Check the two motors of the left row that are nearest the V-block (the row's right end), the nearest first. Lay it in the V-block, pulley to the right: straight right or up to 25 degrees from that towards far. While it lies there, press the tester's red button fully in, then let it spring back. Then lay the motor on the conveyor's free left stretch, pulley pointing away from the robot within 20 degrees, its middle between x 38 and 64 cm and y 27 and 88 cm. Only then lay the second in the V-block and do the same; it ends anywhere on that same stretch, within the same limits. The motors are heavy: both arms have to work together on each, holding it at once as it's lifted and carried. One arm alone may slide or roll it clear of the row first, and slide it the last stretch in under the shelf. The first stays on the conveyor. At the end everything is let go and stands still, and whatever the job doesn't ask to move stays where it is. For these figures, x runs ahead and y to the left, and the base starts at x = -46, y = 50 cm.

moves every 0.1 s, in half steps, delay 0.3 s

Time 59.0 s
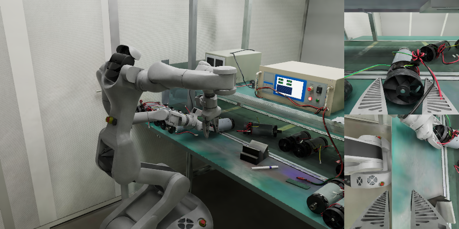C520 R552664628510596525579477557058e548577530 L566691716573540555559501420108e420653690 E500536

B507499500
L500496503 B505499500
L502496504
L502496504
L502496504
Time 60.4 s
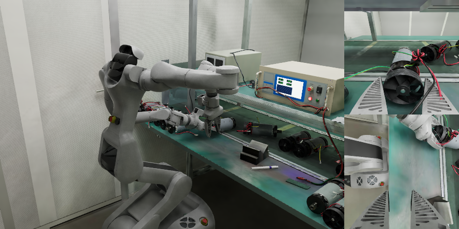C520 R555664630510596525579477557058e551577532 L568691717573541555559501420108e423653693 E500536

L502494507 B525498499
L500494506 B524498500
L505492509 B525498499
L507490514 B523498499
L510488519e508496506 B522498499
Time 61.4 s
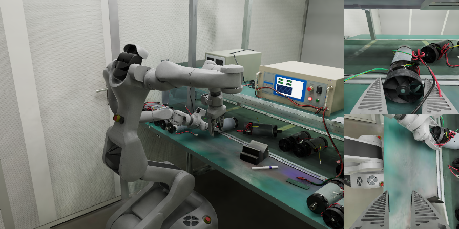C520 R560664634510596525579477557058e556577536 L572693720573542554559501419108e427653696 E500536

L510480519e508496506 B525497499
L510482516 B521498499
L502490510 B521497499
L504486514 B520497500
L504488514 B520497500
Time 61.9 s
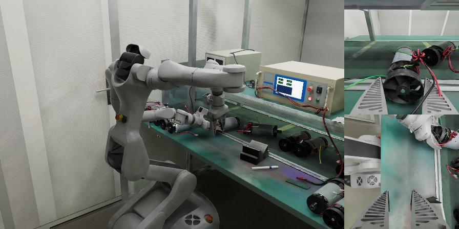C520 R563664636510596525579477557058e559577538 L576692723573541554559501419107e431653699 E500536

L506486515 B522497499
L509484518e505496504 B522497499
L510482522e508496506 B523497499
L507482519 B523497499
L504486514 B523497499
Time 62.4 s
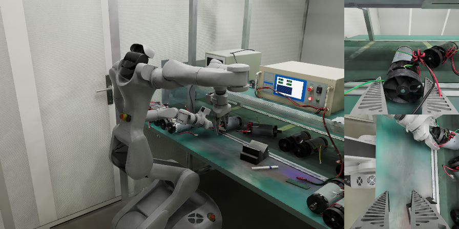C520 R567664640510596525579477557058e564577541 L580693725573542554559501419107e434653702 E500536

L504484517e503496505 B523497499
L503486515 B523497499
L509480523e506496508 B523497499
L509478523e506496508 B520497499
L507480519 B524497499
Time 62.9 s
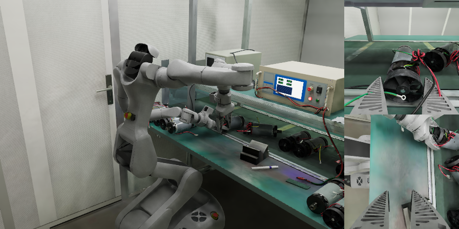C520 R572664643510596525579477557058e568577545 L585693728573542554559501419107e440653705 E500536

L503490513 B521497499
L503488515 B521497499
L505486519 B520497499
L509484523e506496508 B521497499
L507484519 B521497499
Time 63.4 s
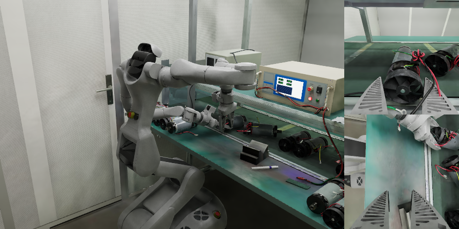C520 R576664646510596525579477557058e572577548 L589693731574542553559500419107e443653708 E500536

L501488514 B520497499
L500490513 B520497499
L501490511 B521497500
L501490511 B521497500
L503488515 B522497499
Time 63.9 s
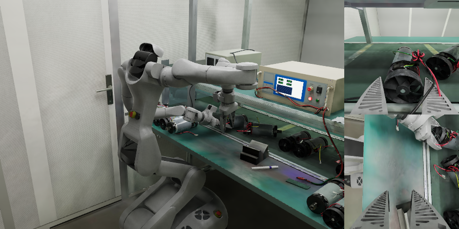C520 R578664647510596525579477557058e574577549 L592692734574541554559501419106e446653710 E500536

L507486519 B524496499
L506488515 B524496499
L503488515 B524496499
L503488513 B524496499
L501490511 B523497500
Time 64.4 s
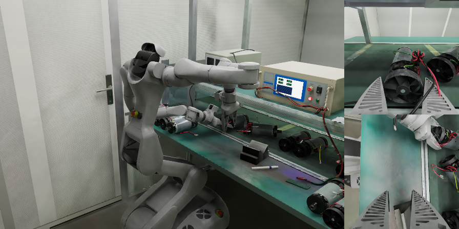C520 R580664649510596525579477557058e576577551 L593692735574541554559501419106e448653712 E500536

L502492510 B523497500
L504490514 B522497499
L507486519e506496505 B521497499
L504484517 B523497499
L499488510 B520497499
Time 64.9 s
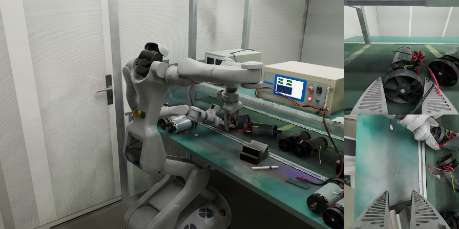C520 R584664652510596525579477557058e580577554 L597693737574542554559501419106e451653714 E500536

L501490508 B521497500
L503484513 B520497499
L504482517 B522497499
L504484514 B521497499
L503488513 B522496499
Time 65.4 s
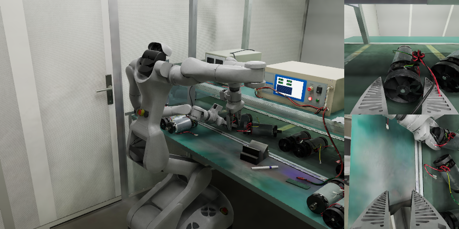C520 R588664654510596525579477557058e584577556 L601693740573542553559501419106e455653717 E500536

L501488511 B521497499
L503488515 B523496499
L504486517e505496507 B523497500
L506484521e505496507 B522497499
L506484518 B522497499
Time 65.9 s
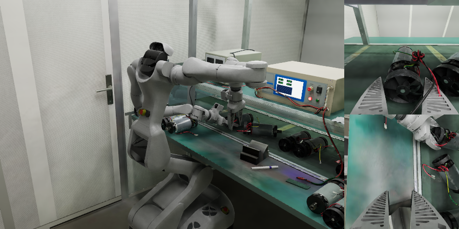C520 R590664656510596525579477557058e586577558 L603693741574542553559501419106e458653719 E500536

L501488514 B522497499
L501490514 B522497499
L506484521e506496505 B523497499
L506484518 B520497499
L501490514 B518497499
